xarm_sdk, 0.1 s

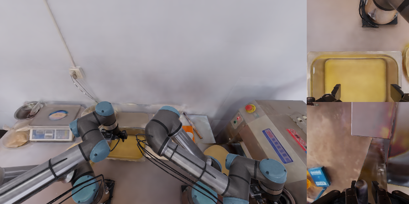R -14 -607 211, -18 -41 -89, 97 5 -22, 32. L 262 200 234, 0 0 -100, 3 100 0, 87. Camera -122 -26 989, 70 0 -72, 3 -100 3
right.set_servo_cartesian([-14.1, -607.3, 210.8, -165.9, 23.2, 98.5])
right.set_gripper_position(315)
left.set_servo_cartesian([261.8, 199.9, 234.3, 179.9, -0.1, 178.5])
left.set_gripper_position(849)

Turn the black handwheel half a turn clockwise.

right.set_servo_cartesian([17.3, -607.1, 232.3, -191.8, 24.4, 87.6])
right.set_gripper_position(313)
left.set_servo_cartesian([262.0, 199.8, 234.6, 180.0, 0.0, 178.5])
